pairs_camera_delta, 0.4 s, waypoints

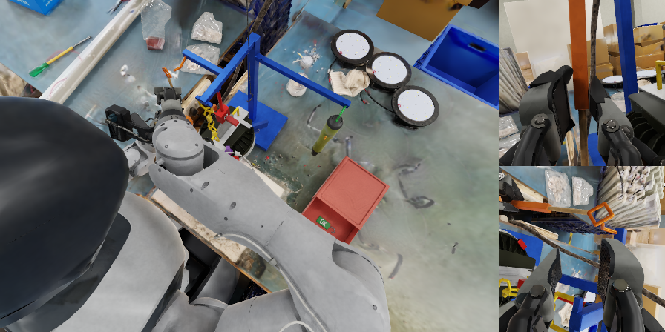R -194 -163 587, -33 -64 70, 15 -76 -63, 32. L -234 -192 822, 67 -69 -26, 70 71 -10, 13. Camera 992, 0 -31 -95

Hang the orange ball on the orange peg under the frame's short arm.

R: position x=+1 y=+0 z=+1 rotation rx=-0.1 ry=-0.1 rz=+0.0 grip=+1 | L: position x=+6 y=+1 z=-3 rotation rx=+0.7 ry=+0.3 rz=-0.5 grip=-13
